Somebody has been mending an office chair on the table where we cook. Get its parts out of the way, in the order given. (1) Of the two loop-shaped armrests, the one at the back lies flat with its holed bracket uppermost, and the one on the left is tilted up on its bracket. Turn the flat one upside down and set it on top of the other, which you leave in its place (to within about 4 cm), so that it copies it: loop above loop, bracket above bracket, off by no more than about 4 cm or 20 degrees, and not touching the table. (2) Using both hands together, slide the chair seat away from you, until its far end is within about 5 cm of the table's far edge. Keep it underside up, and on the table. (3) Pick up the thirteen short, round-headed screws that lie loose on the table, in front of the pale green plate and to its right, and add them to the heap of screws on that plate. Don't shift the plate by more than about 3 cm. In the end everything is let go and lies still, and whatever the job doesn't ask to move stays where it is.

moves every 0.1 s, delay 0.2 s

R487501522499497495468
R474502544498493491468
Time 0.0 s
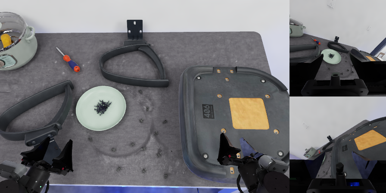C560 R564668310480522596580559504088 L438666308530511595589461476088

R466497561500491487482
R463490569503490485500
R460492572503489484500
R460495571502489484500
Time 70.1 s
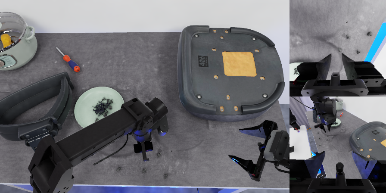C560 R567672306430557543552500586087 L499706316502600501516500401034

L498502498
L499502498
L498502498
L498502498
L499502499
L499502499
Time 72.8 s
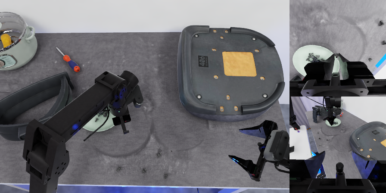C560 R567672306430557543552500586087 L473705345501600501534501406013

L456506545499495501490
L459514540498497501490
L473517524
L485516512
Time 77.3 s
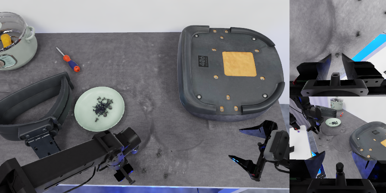C560 R567672306430557543552500586087 L477716298500600500564500423016

L500502499499500500488
L498483503499500501488
L496463506499500501488
L485468528500499500490
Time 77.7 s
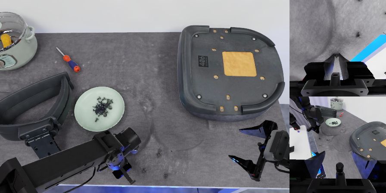C560 R567672306430557543552500586087 L477714298500600500564500423013

L474484548499499501490
L468496560499499501490
L470498562499500501490
L470498563499500501490
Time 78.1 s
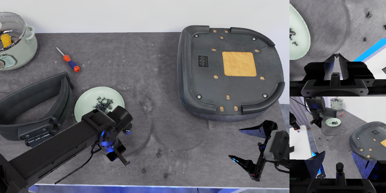C560 R567672306430557543552500586087 L468705319501600501569500427013

L470499563499500501490
L471504559499500501490
L472509556
L482513536
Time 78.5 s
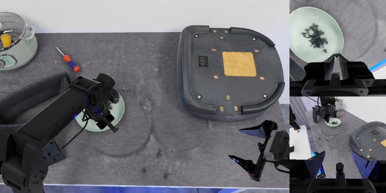C560 R567672306430557543552500586087 L458705342500600502571502430013

L490514518498502500490
L499509505
L502504501
L502501500
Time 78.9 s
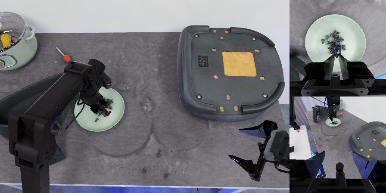C560 R567672306430557543552500586087 L453709352499600501571501430013

L502502500
L502502500
L502502500
L502502499
L502501499
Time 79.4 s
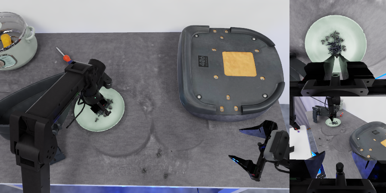C560 R567672306430557543552500586087 L453710353500600501570501429013

hold
hold
hold
hold
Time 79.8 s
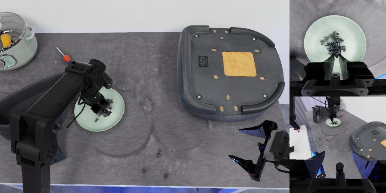C560 R567672306430557543552500586087 L453710353500600501570500429013

hold
L500500500500500500522
L500499500500500500522
L516491489500500500516
L532483477
L550486464
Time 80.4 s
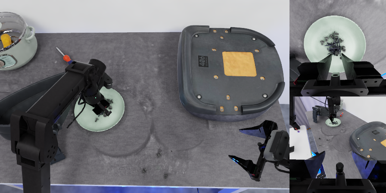C560 R567672306430557543552500586087 L456709350500600500570500428034

L557494459
L559500458
L559500460501496499500
L559499460501496499500
